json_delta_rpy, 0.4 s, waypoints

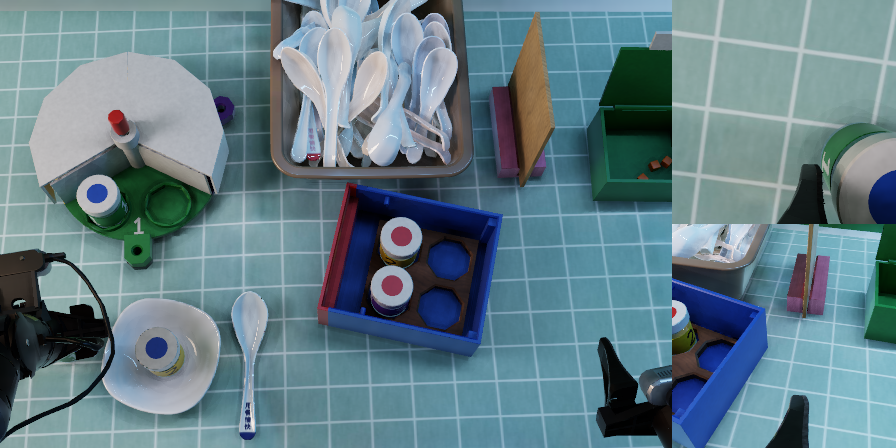R 226 -254 191, 87 16 -47, 19 -98 0, 70. L 273 345 59, 29 5 -96, 16 -99 0, 59. Camera 53 40 1034, 33 0 -94, -1 -100 0

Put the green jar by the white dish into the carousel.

{"right": {"position": {"x": -0.8, "y": 0.1, "z": -0.1}, "rotation": {"roll": -0.2, "pitch": 0.2, "yaw": 0.2}, "grip": 0.71}, "left": {"position": {"x": -1.8, "y": -0.7, "z": -2.2}, "rotation": {"roll": 0.1, "pitch": -0.2, "yaw": 0.0}, "grip": 0.17}}
